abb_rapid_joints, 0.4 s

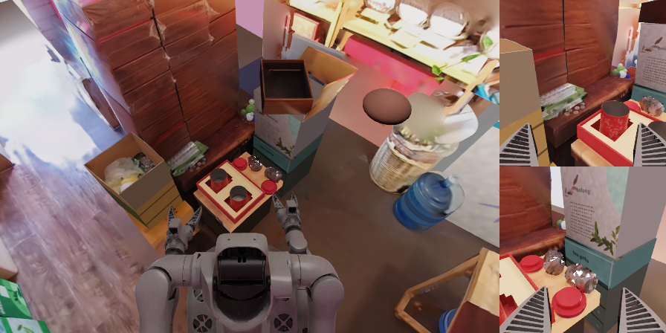R joints -96 0 -3 -150 -2 -37 1, 452 -196 201, 92 5 -39, 5 -100 -1, 83. L joints 127 -3 -8 -163 -6 16 -6, 345 255 276, 94 -1 -34, -1 -100 1, 119. Camera -191 -8 1383, 57 -2 -82, -1 -100 1
T_ROB_R: MoveAbsJ [-96.4,-0.3,-3.3,-149.9,-2.3,-36.8,1.0], vmax, fine, tool0;
T_ROB_R: g_MoveTo 83.4;
T_ROB_L: MoveAbsJ [127.3,-2.8,-8.1,-163.5,-6.2,16.3,-6.0], vmax, fine, tool0;
T_ROB_L: g_MoveTo 119.2;

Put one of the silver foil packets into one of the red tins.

T_ROB_R: MoveAbsJ [-70.6,-1.5,-6.9,-131.8,-3.8,-48.9,2.5], vmax, fine, tool0;
T_ROB_R: g_MoveTo 85.6;
